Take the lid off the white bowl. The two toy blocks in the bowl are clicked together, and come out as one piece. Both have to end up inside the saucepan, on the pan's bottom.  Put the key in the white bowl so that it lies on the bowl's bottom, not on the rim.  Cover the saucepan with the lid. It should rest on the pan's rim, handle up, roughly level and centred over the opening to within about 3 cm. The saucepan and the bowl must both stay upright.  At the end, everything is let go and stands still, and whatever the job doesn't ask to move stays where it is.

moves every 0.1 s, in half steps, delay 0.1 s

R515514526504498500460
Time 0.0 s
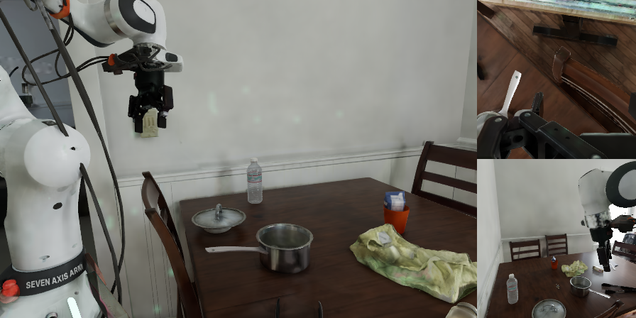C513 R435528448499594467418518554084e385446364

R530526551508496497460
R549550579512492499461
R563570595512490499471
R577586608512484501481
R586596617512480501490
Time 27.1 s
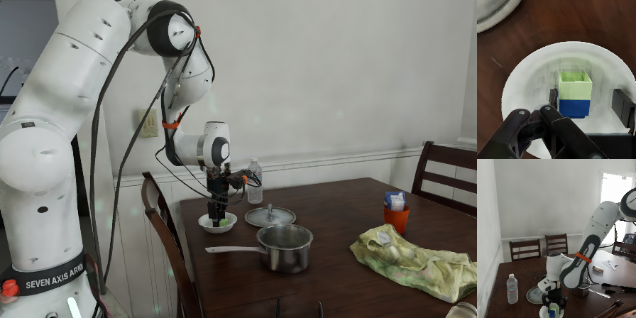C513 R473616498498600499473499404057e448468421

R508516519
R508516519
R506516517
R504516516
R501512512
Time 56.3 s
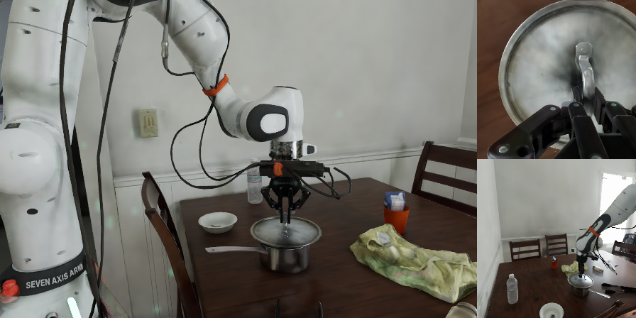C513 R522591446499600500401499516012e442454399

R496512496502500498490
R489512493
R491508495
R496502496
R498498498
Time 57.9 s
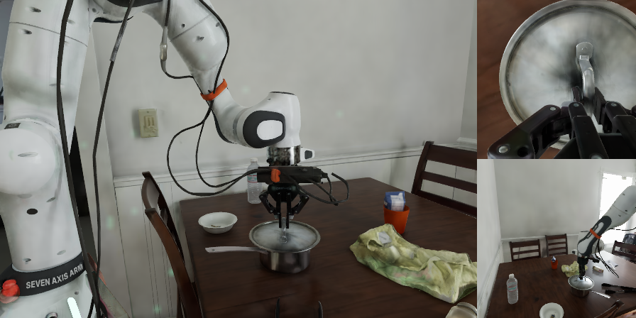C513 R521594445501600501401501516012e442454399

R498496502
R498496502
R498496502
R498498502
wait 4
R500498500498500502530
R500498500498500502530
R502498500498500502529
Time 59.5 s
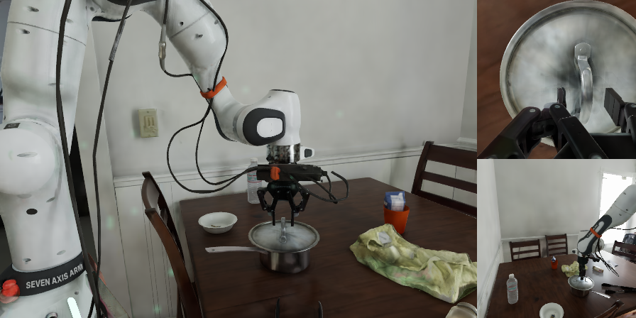C513 R521593444500600500401500516042e441453399

R502508504
R502508504
R504508502
R504506502
hold
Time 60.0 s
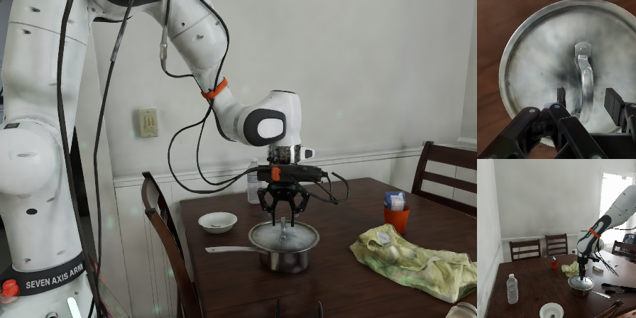C513 R521593445499600500401499515042e442454399

R496478496498500502500
R489454493496500504500
R489420493
R489392493
R489382493
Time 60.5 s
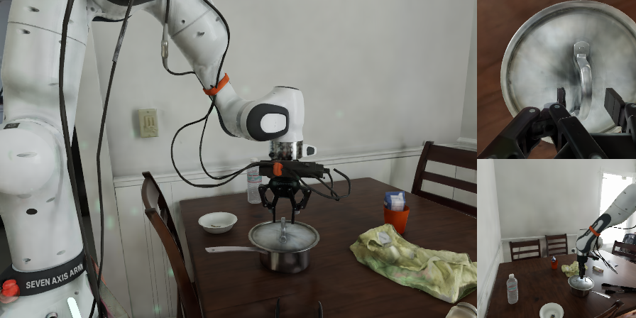C513 R521589445497600499401497515042e441453398

R489384493
R493400495502500496500
R500418498503500494500
R498448496501500494500
R495472495
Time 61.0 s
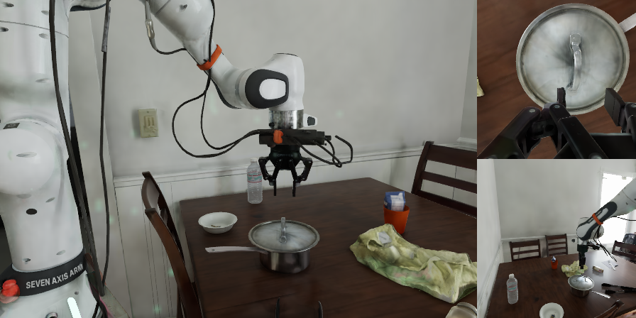C513 R522571446498600500401498515042e432448395

R491488493
R491494493
R491496491
R491496491
R493494491
R493494491
R493496493
R495496495
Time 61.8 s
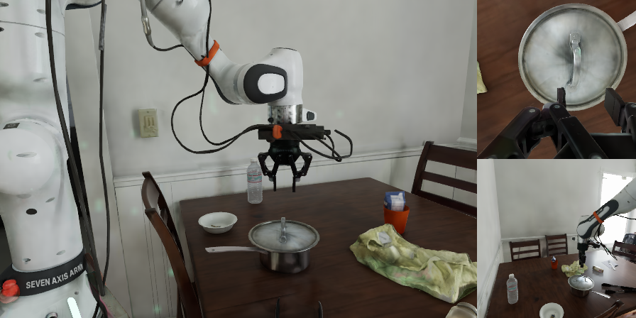C513 R522569445499600500401499515042e430447394

R498498496
hold
hold
hold
hold
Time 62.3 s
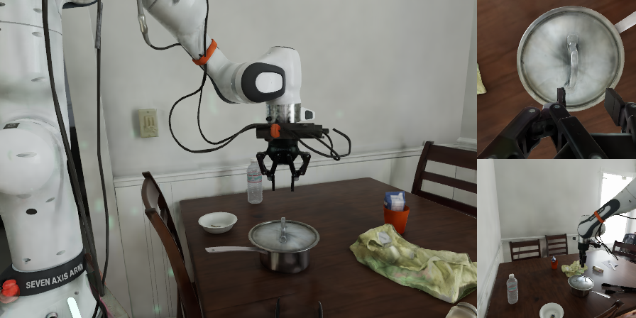C513 R521568445499600500401499515042e429447393

hold
hold
hold
hold
hold
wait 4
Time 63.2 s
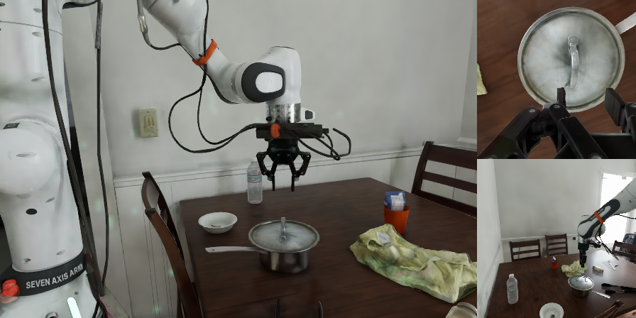C513 R521568445500600500401500515042e429447393

hold
hold
hold
hold
hold
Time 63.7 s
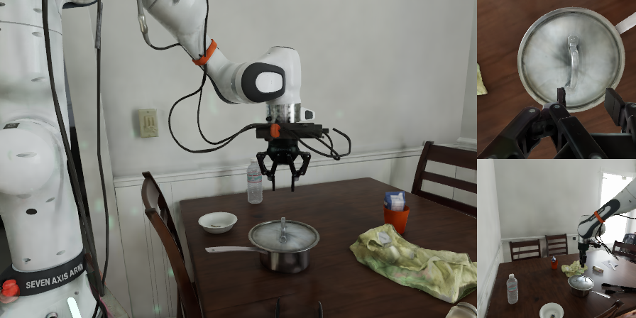C513 R521568445500600500401500515042e429447393

hold
hold
hold
hold
hold
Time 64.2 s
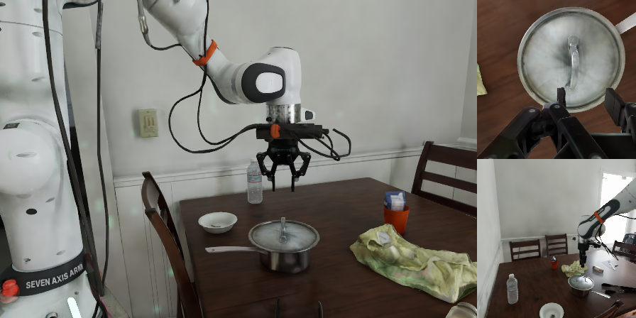C513 R521568445500600500401500515042e429447393

done
